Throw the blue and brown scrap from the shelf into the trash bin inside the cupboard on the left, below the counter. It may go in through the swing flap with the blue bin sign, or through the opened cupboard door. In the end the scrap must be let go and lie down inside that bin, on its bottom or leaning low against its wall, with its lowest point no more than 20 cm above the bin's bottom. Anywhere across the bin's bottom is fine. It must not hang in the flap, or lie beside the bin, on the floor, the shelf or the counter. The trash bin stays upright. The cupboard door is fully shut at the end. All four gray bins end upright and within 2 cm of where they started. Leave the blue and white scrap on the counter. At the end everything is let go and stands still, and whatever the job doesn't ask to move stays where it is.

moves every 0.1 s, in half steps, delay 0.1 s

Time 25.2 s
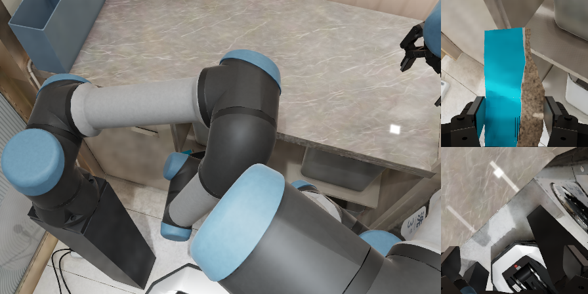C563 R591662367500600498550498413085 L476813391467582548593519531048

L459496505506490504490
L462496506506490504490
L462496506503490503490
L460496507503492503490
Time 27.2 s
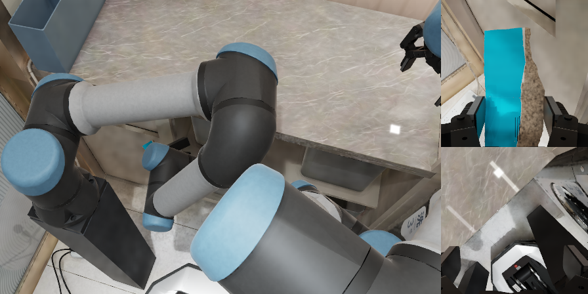C563 R591662367500600498550498413085 L448808398449572547580520557048

L460496513506490504490
L460494513506490504490
L460494513506492504490
L460494513506492506490
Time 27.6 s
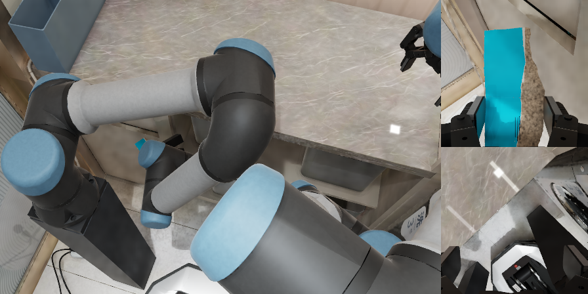C563 R591662367500600498550498413085 L442807400445570546576519562048

L460494513506492504490
L462494512506492504490
L471496509503494503490
L473498509506494504490
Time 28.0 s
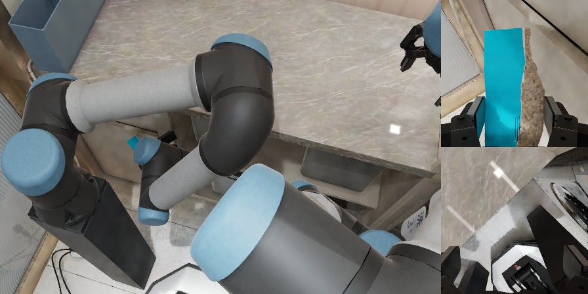C563 R591662367500600498550498413085 L437805402442567545573519566048

L470496510506494504490
L464494512506492504490
L462494512506492504490
L460494513506492504490
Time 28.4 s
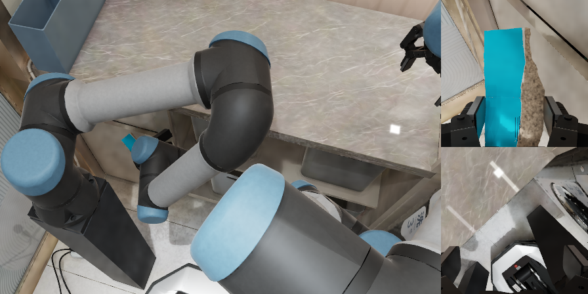C563 R591662367500600498550498413085 L433805404439565545570518570048

L462494512506492504490
L460494513506492504490
L464494512505492503490
L462494512505492503490
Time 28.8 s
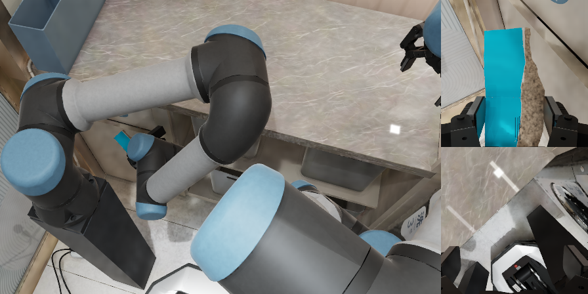C563 R591662367500600498550498413085 L427804406435562544566516574048

L464494512506492504490
L462494512508492504490
L462494512508492504490
L462494512508492504490
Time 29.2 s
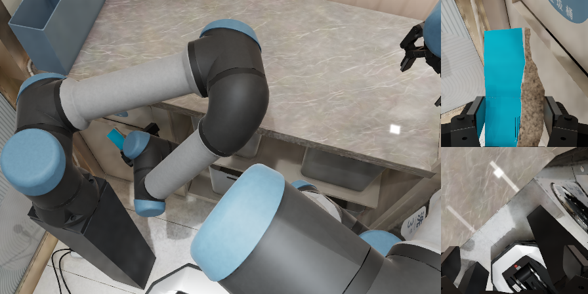C563 R591662367500600498550498413085 L422802408433560543562514577048

L462494512506492504490
L464494512506492504490
L464494512505492503490
L464496512508492504490
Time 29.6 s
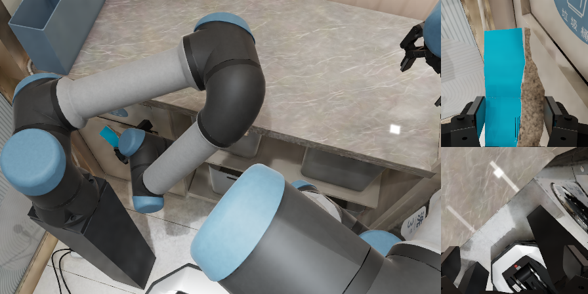C563 R591662367500600498550498413085 L416801411430558542558512581048

L462496512508492504490
L463496514508492504490
L463494514507492502490
L464496514507492502490
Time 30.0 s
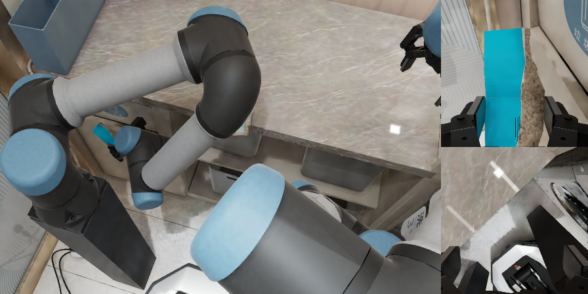C563 R591662367500600498550498413085 L411800413427555541554508584048

L464496514507492502490
L464496514507492502490
L464496514507494502490
L466498517509494501490
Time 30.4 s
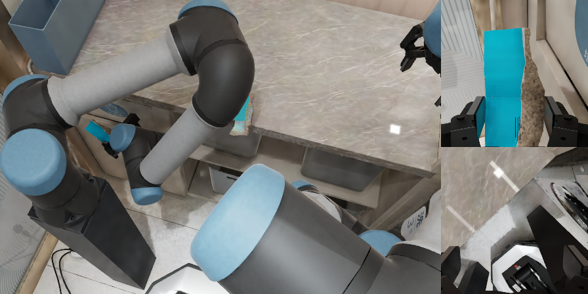C563 R591662367500600498550498413085 L405799416425553540549505587048

L468500519511496501490
L469500521513494500490
L471500520511496501490
L481504525512498498490
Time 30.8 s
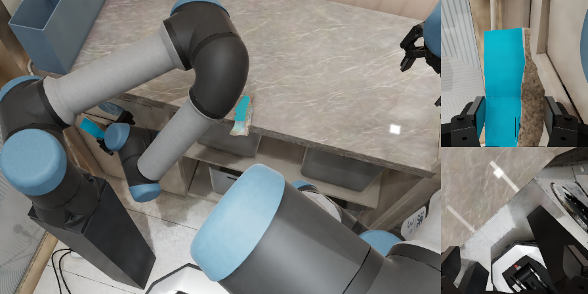C563 R591662367500600498550498413085 L401799420424551541547498588048

L490506528511500496490
L497510530513500496490
L497508528511500496490
L499510530513504494490
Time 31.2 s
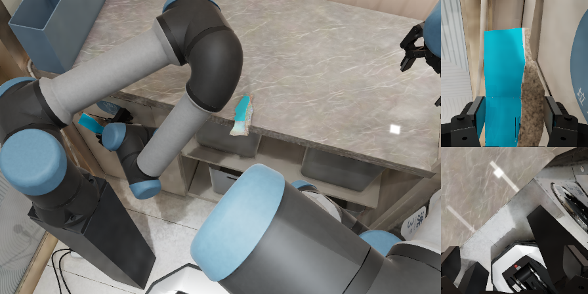C563 R591662367500600498550498413085 L400800425425549544546490588048

L503508528512504492490
L505510530512506492490
L505508530513504494490
L505508530512506492490
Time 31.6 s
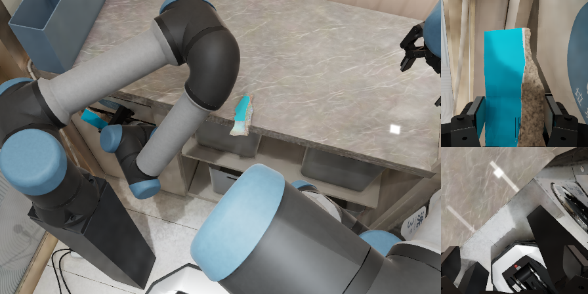C563 R591662367500600498550498413085 L401801431429550550548481586048

L507506529514504491490
L508506531513506489490
L508506531513504489490
L508506531513506487490
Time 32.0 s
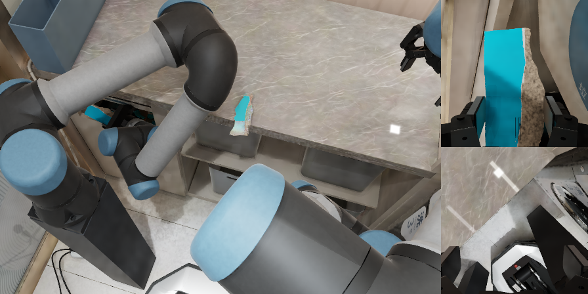C563 R591662367500600498550498413085 L403802436434549557549471582048

L509504529513506487490
L509504529515506487490
L509502529513504487490
L511502528515504487490
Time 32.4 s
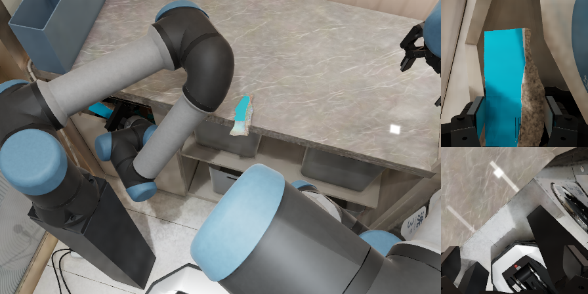C563 R591662367500600498550498413085 L405802442441550563548459578048

L511502528515506487490
L511502526514506485490
L510502524512506486490
L505502515508502491490
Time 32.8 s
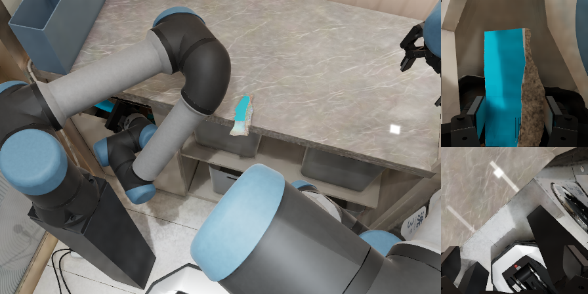C563 R591662367500600498550498413085 L408802447448549569546448572048

L504502511508502493490
L504500511508502491490
L509500514509504489490
L507500515508504491490
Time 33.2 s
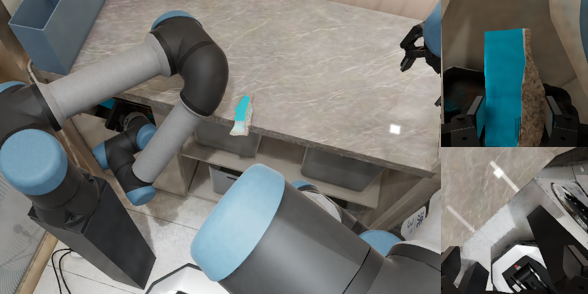C563 R591662367500600498550498413085 L410802450452549573544442568048

L506500513508504493490
L504500511506502494490
L502500508506502494490
L502500508504502494490
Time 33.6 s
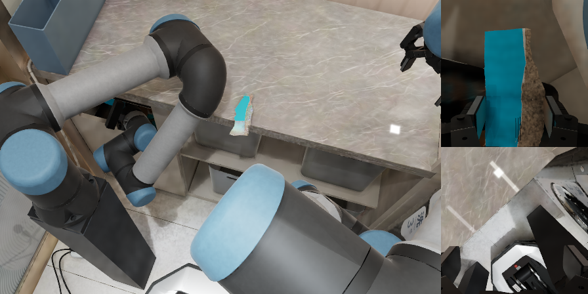C563 R591662367500600498550498413085 L411802452456548576542436565048

L502500506504502494490
L502500506504502494490
L501502504504502494490
L502502506504502494490
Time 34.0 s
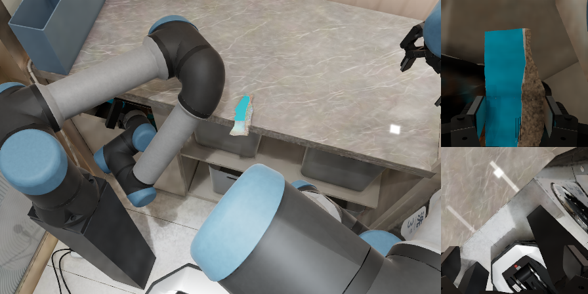C563 R591662367500600498550498413085 L413801454459547578540433562048

L501502504
L499502504503500497490
L499502503
L501502502503502497490
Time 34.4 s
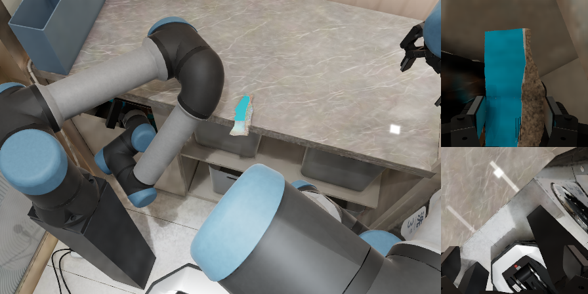C563 R591662367500600498550498413085 L413801455461547579539430560048

L501500502
L501500504503502497490
L501500504503500497490
L501502504503502495490
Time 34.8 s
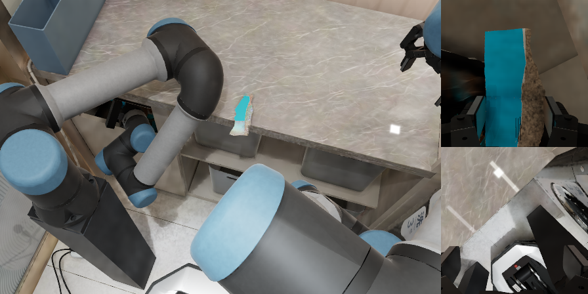C563 R591662367500600498550498413085 L414801455463546580538429559048

L501502504503502497490
L501502504503502497490
hold
hold
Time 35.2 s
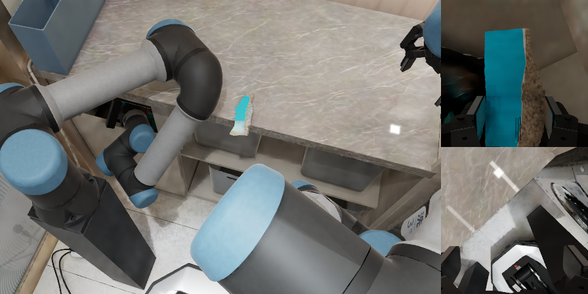C563 R591662367500600498550498413085 L415801456465546582537427557048

hold
hold
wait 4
L500500500501500497514
L500500500501500497510
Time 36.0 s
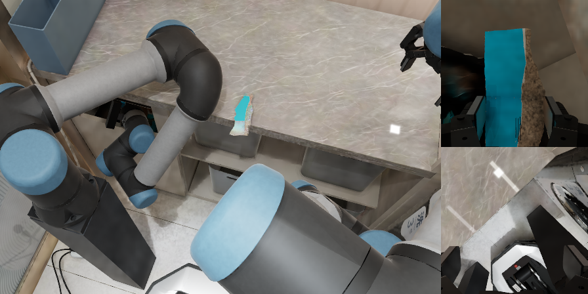C563 R591662367500600498550498413085 L414801456465545582537427557048

L500500500500500500510
L500498500500500500505
L501498502
hold
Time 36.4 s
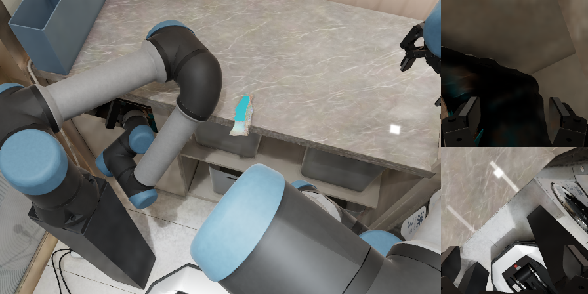C563 R591662367500600498550498413085 L414801456465545582537426557058

hold
hold
hold
hold
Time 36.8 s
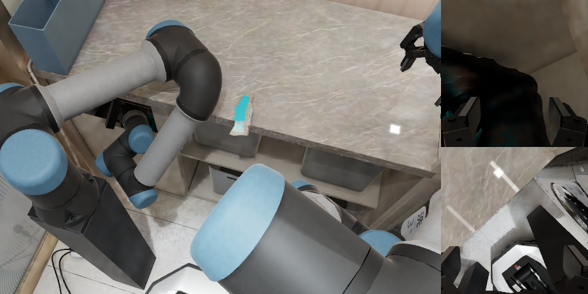C563 R591662367500600498550498413085 L414801456465545582537426556058

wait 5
L492502490494496508500
L485504480489494516500
L479504473484492522500
L481502473483494520500
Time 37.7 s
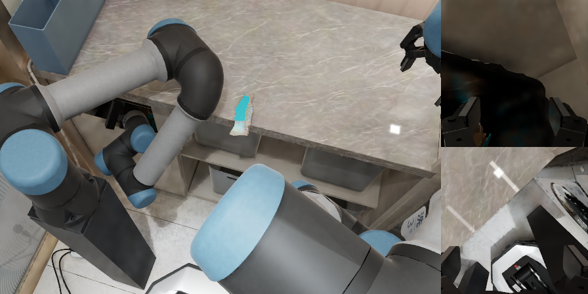C563 R591662367500600498550498413085 L412802454460547579539431561058

L481502473483494520500
L482502472485494520500
L490502482490496514500
L492502482491496511500
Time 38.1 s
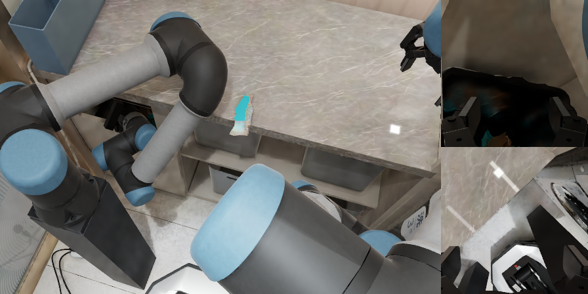C563 R591662367500600498550498413085 L409802449451549572545443569058

L489502478488496514500
L484502471485494520500
L489500478488496514500
L491500478489496512500
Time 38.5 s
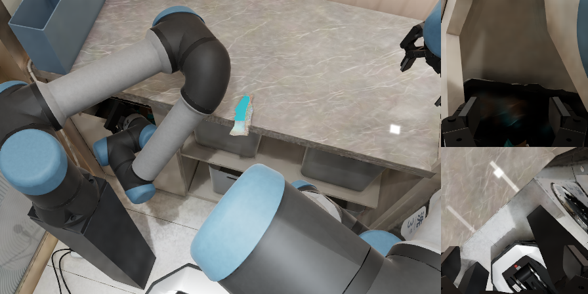C563 R591662367500600498550498413085 L406803445444549567547452574058

L489500474487496513500
L488500468486496515500
L489500474487496513500
L491498473489496512500
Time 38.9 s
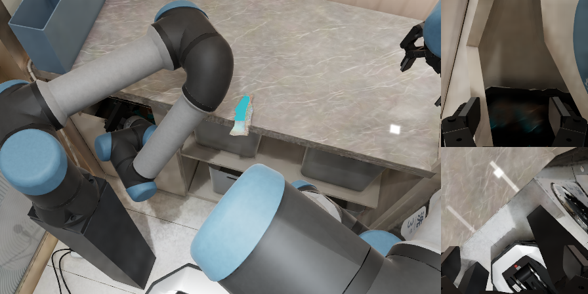C563 R591662367500600498550498413085 L404802441439549562549462579058

L491498471487496513500
L489498468485496513500
L488498470487496511500
L491496471489496510500
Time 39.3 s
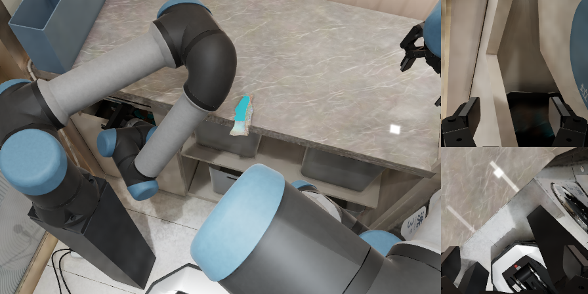C563 R591662367500600498550498413085 L402802436433549556549472583058

L490496470489496510500
L491496467487494511500
L490496470488494508500
L492494469488496508500
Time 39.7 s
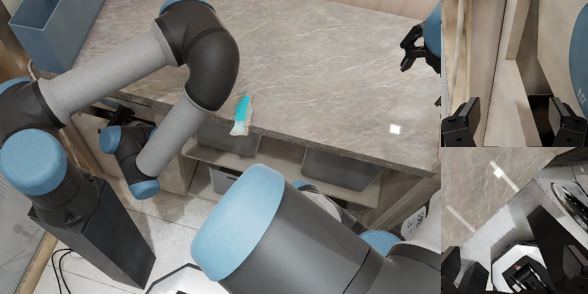C563 R591662367500600498550498413085 L400801430428549550547482586058

L490492470488498508500
L491492467486498509500
L491494471488496508500
L501494470487498506500
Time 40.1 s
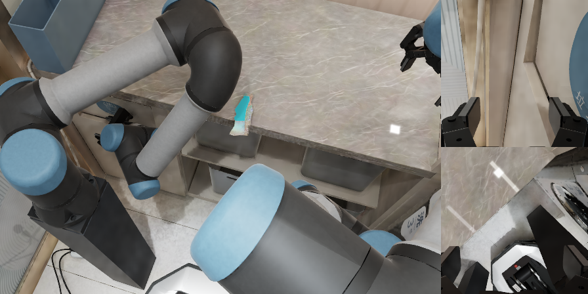C563 R591662367500600498550498413085 L399800425425549544546490588058

L507496470487500506500
L513496468487504504500
L510498474489502504500
L512498479490504503500
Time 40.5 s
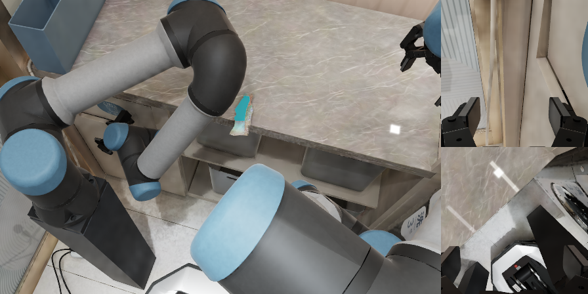C563 R591662367500600498550498413085 L400799420424550541546498589058

L516500484492504502500
L517502486494504502500
L515502487494504500500
L513502489494504500500
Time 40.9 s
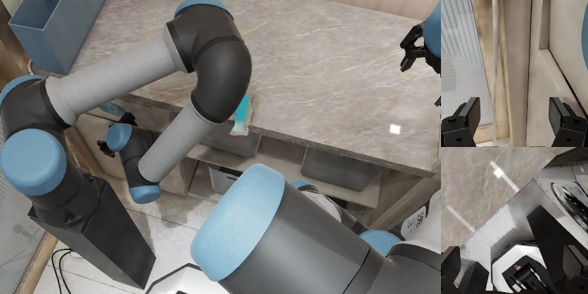C563 R591662367500600498550498413085 L403799417424551540548502588058

L513500489494504502500
L510500492
L510502492496502501500
L511504494
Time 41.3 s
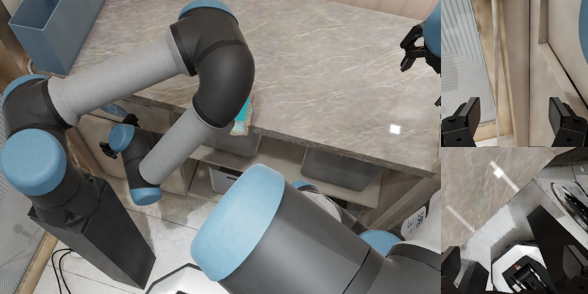C563 R591662367500600498550498413085 L405799416425552540550505587058

L511504494496504499500
L509502495
L507502496
L506502494
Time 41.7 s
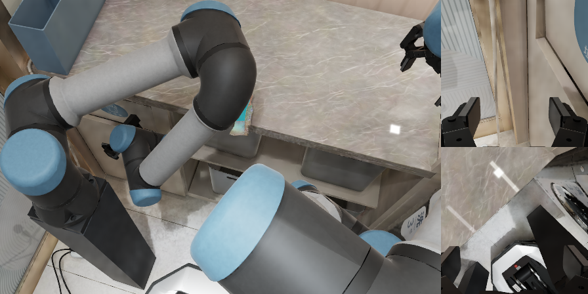C563 R591662367500600498550498413085 L407800415426554540551506586058

L506502494498502501500
L507502496
L505502496
L503502497498502501500
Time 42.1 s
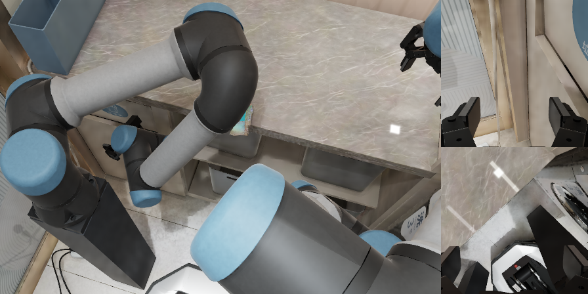C563 R591662367500600498550498413085 L408800414426554540552507585058

L505502496
L505502496
L503502495496502501500
L503502495
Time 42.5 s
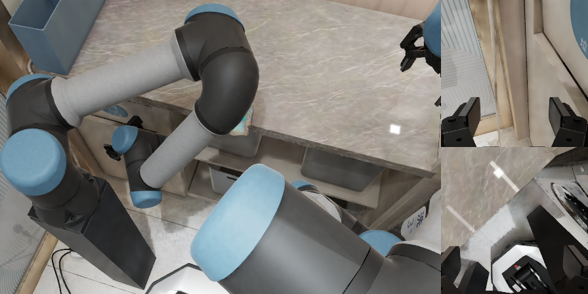C563 R591662367500600498550498413085 L409800414426554541552507585058

L505502496
L505502496
L505502496
L503502497
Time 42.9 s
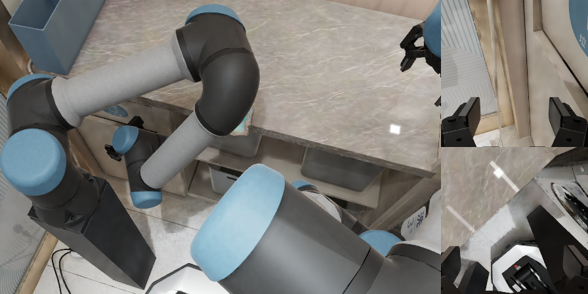C563 R591662367500600498550498413085 L409800413427555540553508584058

hold
hold
hold
hold
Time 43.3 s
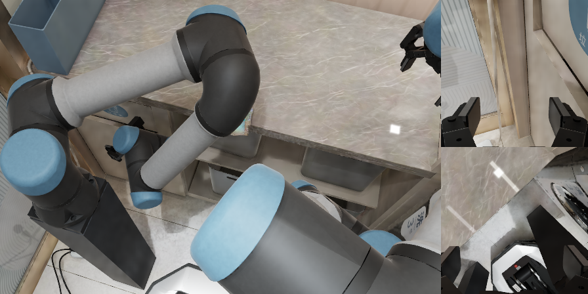C563 R591662367500600498550498413085 L410800413427555540553509584058

hold
hold
hold
hold
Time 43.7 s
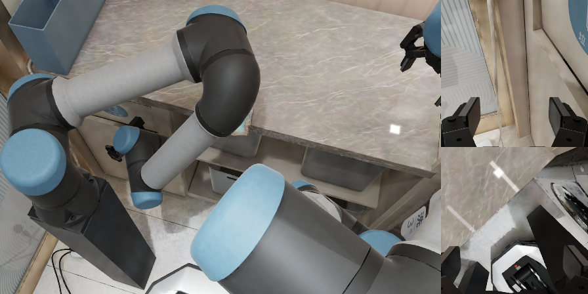C563 R591662367500600498550498413085 L410800413427555540553509584058

hold
hold
hold
hold
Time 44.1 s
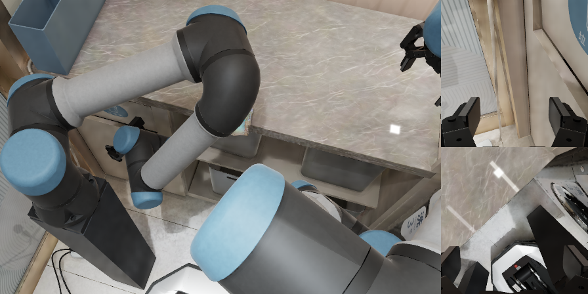C563 R591662367500600498550498413085 L410800413427555540553509584058

done
